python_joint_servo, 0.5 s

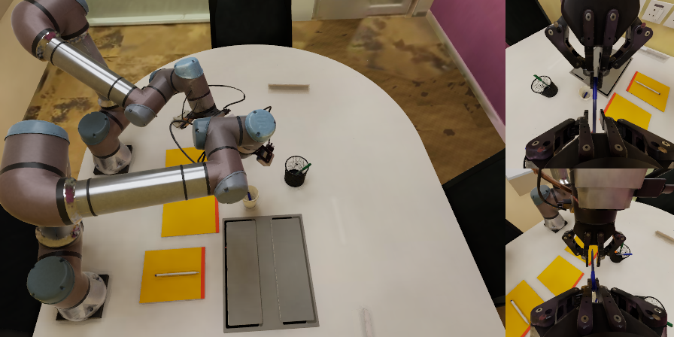R joints 101 -71 77 -84 -66 64, 516 67 281, -26 35 -90, 81 59 0, 9. L joints 62 -98 121 -136 -101 -156, 477 121 244, 25 -35 -90, -81 -59 0, 26. Camera 547 -559 1142, 3 56 -83, 100 -6 0
right.servo_j([1.766, -1.244, 1.342, -1.464, -1.157, 1.108])
right.gripper.move(0.009)
left.servo_j([1.082, -1.717, 2.111, -2.378, -1.771, -2.717])
left.gripper.move(0.026)

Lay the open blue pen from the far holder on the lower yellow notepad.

right.servo_j([1.766, -1.244, 1.342, -1.464, -1.157, 1.109])
right.gripper.move(0.000)
left.servo_j([1.079, -1.714, 2.114, -2.384, -1.769, -2.720])
left.gripper.move(0.023)
